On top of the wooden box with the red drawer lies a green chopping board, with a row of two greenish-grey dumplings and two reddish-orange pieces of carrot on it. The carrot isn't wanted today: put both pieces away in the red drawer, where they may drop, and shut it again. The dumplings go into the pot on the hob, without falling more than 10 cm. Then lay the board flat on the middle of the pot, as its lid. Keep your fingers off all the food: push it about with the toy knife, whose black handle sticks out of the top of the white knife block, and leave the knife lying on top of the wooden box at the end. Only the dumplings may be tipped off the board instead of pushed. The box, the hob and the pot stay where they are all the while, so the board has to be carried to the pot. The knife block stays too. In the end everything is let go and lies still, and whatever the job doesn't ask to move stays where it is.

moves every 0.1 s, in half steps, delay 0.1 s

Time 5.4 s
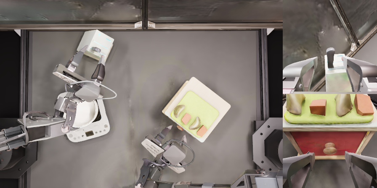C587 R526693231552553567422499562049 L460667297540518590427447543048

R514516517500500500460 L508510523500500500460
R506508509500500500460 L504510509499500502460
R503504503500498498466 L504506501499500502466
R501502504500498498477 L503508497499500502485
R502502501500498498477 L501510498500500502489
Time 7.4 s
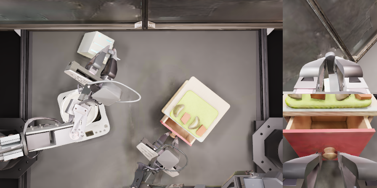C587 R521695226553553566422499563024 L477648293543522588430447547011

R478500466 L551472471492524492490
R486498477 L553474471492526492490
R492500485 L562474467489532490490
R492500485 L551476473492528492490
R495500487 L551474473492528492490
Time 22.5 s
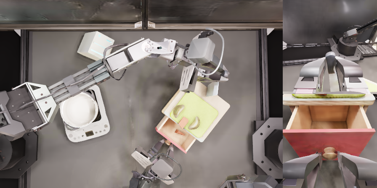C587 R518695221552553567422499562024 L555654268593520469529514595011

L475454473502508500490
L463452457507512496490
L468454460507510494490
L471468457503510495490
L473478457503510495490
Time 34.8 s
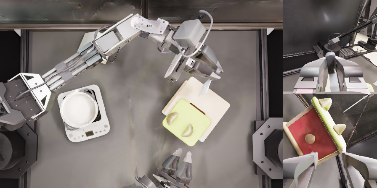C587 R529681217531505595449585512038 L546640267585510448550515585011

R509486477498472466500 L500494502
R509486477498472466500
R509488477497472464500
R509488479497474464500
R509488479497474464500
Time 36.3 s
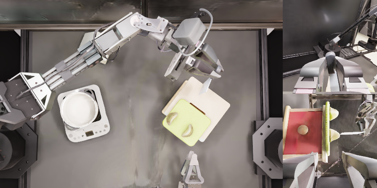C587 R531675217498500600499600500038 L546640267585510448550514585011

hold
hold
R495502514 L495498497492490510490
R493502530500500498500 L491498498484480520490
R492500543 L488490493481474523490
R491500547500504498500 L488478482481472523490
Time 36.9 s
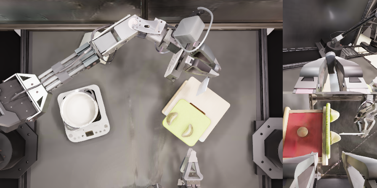C587 R531675220498500600499600500038 L545642269588514454542525588011

R495500530500504498462 L487484480479472524490
R497502513500502500462 L487486480479474524490
R499502502500500500477 L486488483481474525490
R500500498500498500493 L485488487481474525490
R500484498500498500493 L486490485481474525490
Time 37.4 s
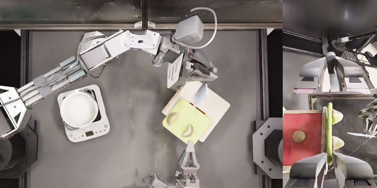C587 R530675225500501600499600499008 L543641267592525470515548587011

R498470499500498500493 L485490487483474525490
R488464501502496500493 L485494487483474525490
R477468506502492500493 L487492487485474524490
R452478515501486498493 L485494489483474525490
R431488523500480498493 L485496487485474524490
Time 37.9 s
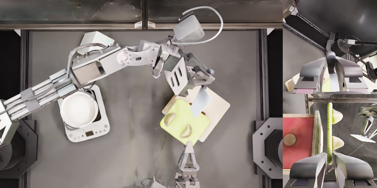C587 R527670226496500600501600500008 L540642266590540484485564575011

R447494519500486500493 L487496491494484516490
R441496518500486502493 L490496492495486515490
R430498519500482502493 L488502493490482519490
R437500513500484500493 L490496494493486514490
R435504520500484498493 L491490490495486514490
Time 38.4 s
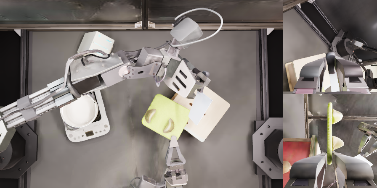C587 R514668230484500599502600500008 L537645265584553492462569562011

R425504520500480498493 L489490490492482516490
R436506517500482500493 L490488492495486512490
R432506518502482500493 L490496492493486514490
R424504518501480498493 L490500492490482517490
R436504515501482498493 L492500494493486514490
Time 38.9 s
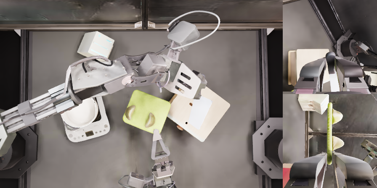C587 R501669235470501596504600500008 L534647264577563497445569547011

R432504518500482500493 L494508491493486514490
R425504520500480498493 L492516492488482517490
R436504517500484500493 L494518493492486516490
R432502518501482498493 L494524493490486519490
R425504520501480498493 L494526491487482522490
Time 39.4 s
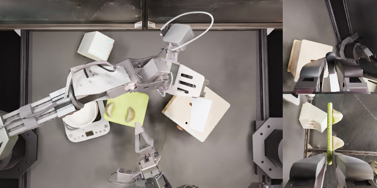C587 R487670239458502591506600501008 L532649262569572500431566530011

R437502513501484498493 L494526493490486517490
R444502515501488498493 L494524493492486516490
R447504511503488495493 L494524493490484519490
R450504508503490495493 L494526493490486519490
R458506506503494493493 L494526493490486517490
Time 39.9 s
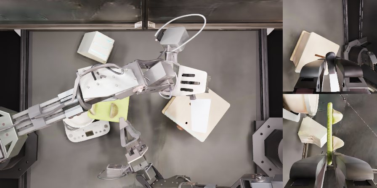C587 R476671243449502586510599503008 L529653261559581500420558511011

R462504505503496493493 L496524493490486517490
R468506504504496493493 L496522493492488516490
R473504500503496493493 L497520495495492512490
R476502502503498495493 L497516495495492512490
R477504499503500493493 L497516495493490512490
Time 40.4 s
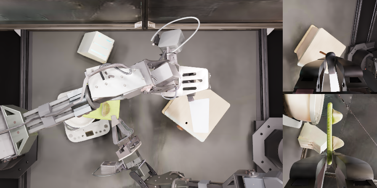C587 R470672244446504584517598506008 L527657260550587498413550497011

R478504501504500493493 L497518495493490512490
R478508503504500493493 L496518493493490512490
R482506502 L499516494496492511490
R486500501 L499512496499498506490
R490496500 L501508498
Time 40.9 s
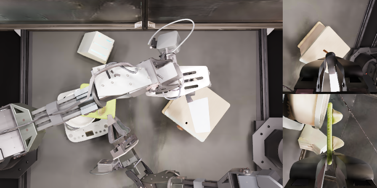C587 R467674244446505584523597509008 L526659259543590496410542486011

R491496498 L502504500
R491498496 L502504500
R491496498 L503506497
R494498499 L502504500
L501504498
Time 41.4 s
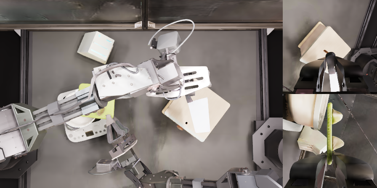C587 R466674244446505584522597509008 L526660258543590496410542486011

hold
hold
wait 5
R498496499505500486493
R494492499510500473493
R491492498511502469493
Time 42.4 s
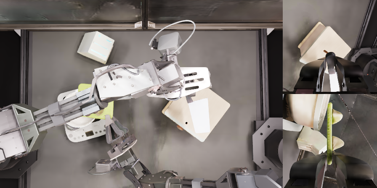C587 R465674244447505584528595511008 L526660258543590496410542487011

R491488498511502471493
R491488498509502475493
R491490496507500478494
R493492496506500482493
R495494495505500486494
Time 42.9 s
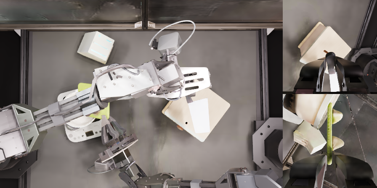C587 R463672244449510586548586519008 L526660258543590496410542487011

R494494493504500489493
R492496494504500489493
R492496492504498489493
R492494492505498488493
R494496491505498488493
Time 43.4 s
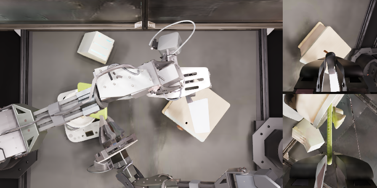C587 R462671244451511586557580522008 L526660258542590496410542487011

R493494489504498489493
R496496491501500494493
R496498491
R498500490
R500502490
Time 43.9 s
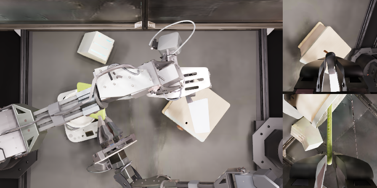C587 R461670244452513587561576523008 L526660258542590496410542487011

R500500490
R500500492
R498500492
R498500492
R499500496
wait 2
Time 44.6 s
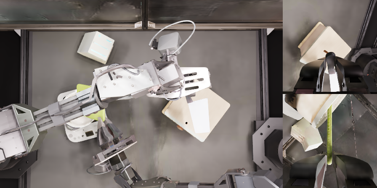C587 R461670243451513586561576523008 L526660258542590496410542487011

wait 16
R500504500495500514494 L508516498
R497508497490498527494 L516534498
R495512497486498536494 L520550497
R495514495486498536494 L521564495
R490518492486500534494 L523570492
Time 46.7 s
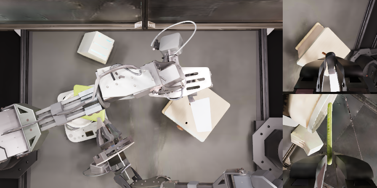C587 R460670243449510586546587517008 L528663259544590497411543487011

R486520491486500534494 L521570493
R481516488486500538494 L517566494
R475514483486498538494 L515562494499500502490
R471516480488498536494 L511556493
R472516478489498531494 L505546497
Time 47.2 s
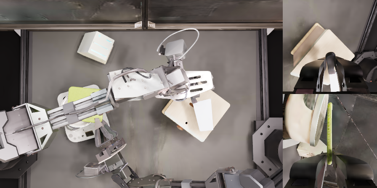C587 R457675242448505585520598506008 L532673258544590497411543486011

R476514479490498525494 L503538495
R482510484492498520494 L501536496
R487510487495498515494 L501536496
R487510489497498513493 L501534494
R489506490496498509493 L499530496
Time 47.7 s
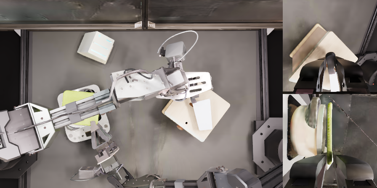C587 R453679239447502585504600500008 L533678258544590497411543486011

R494508491497498507494 L501526496
R496508493 L501522496
R496508493 L501522496
R498504492 L501520496
R498506492 L501516496
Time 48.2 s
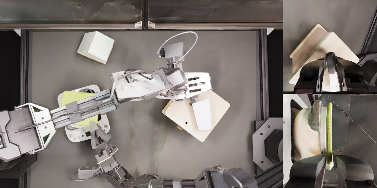C587 R452680239447501585501600500008 L533679258544590496411543486011

R499504494 L501512496
R499504494 L501510496
R499506494 L499504496
R499506494
R499504494
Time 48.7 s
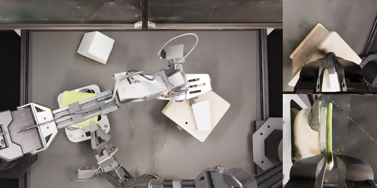C587 R452680239447501585500600499008 L533681257543590496410542487011

R499504494
R499506494
R499504494
R499504494 L500496502
R501506496
R499506496
R499504494
R499502496
hold
hold
L502496501
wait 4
R500500498500500500514 L500500502500500500514
R500502498500500498507
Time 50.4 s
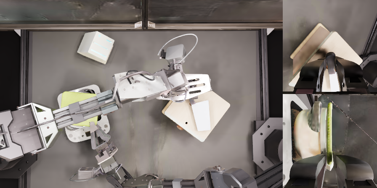C587 R452680239447500585500600499008 L533681257543590496410542487012

L500500500500500500496
R500506498 L500498498500500500489
R500506500 L500498500500500500494
R500506498
R500504500
